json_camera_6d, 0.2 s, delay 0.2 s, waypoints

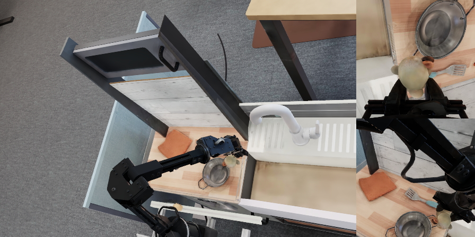R 160 101 945, 25 21 95, -95 -16 28, 27. Camera 913, -52 -41 -75
{"arm": {"position": [0.160, 0.101, 0.945], "rotation": [-0.210, 0.965, -0.159, -0.945, -0.159, 0.285], "gripper": 0.027}}

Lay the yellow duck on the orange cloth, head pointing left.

{"arm": {"position": [0.099, 0.097, 0.988], "rotation": [-0.672, 0.722, -0.165, -0.669, -0.496, 0.554], "gripper": 0.016}}
